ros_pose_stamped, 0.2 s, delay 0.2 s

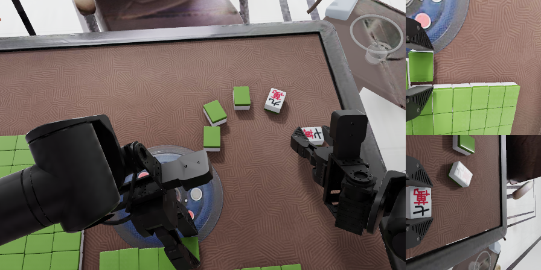R 552 -233 30, 80 0 -60, -1 -100 0, 49. L 327 38 35, -26 -35 -90, -96 -2 29, 56. Camera 161 28 752, 49 -3 -87, -7 -100 0
right_pose: {position: {x: 0.5516, y: -0.2330, z: 0.0300}, orientation: {x: -0.894, y: 0.004, z: -0.449, w: 0.000}}
right_gripper: {position: 0.0487}
left_pose: {position: {x: 0.3267, y: 0.0383, z: 0.0350}, orientation: {x: 0.713, y: -0.663, z: 0.024, w: 0.225}}
left_gripper: {position: 0.0562}

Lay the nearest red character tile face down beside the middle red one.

right_pose: {position: {x: 0.5508, y: -0.2328, z: 0.0424}, orientation: {x: -0.893, y: 0.004, z: -0.449, w: 0.000}}
right_gripper: {position: 0.0046}
left_pose: {position: {x: 0.3111, y: 0.0385, z: 0.0361}, orientation: {x: 0.713, y: -0.664, z: 0.024, w: 0.223}}
left_gripper: {position: 0.0573}
